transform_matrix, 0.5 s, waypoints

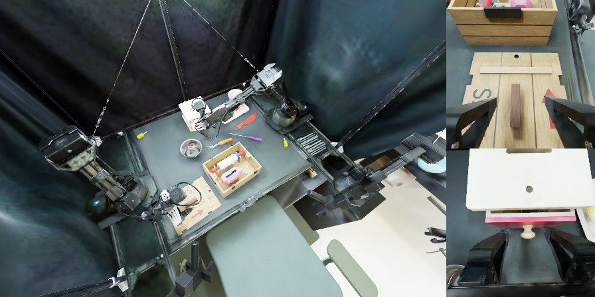R 189 2 64, 65 -1 -76, -1 -100 1, 54. L -190 258 65, 4 -70 -71, -100 -8 2, 59. Camera -434 216 837, 45 -26 -85, -50 -87 0
right matrix: 0.762 -0.013 0.647 0.189 -0.004 -1.000 -0.015 0.002 0.647 0.008 -0.762 0.064; gripper: 0.054
left matrix: 0.070 -0.997 0.042 -0.190 -0.709 -0.079 -0.701 0.258 0.702 0.020 -0.712 0.065; gripper: 0.059

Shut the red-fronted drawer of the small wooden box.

right matrix: 0.758 -0.022 0.652 0.214 -0.011 -1.000 -0.021 0.000 0.653 0.009 -0.758 0.069; gripper: 0.055
left matrix: 0.050 -0.998 0.048 -0.186 -0.709 -0.069 -0.702 0.260 0.704 0.001 -0.710 0.063
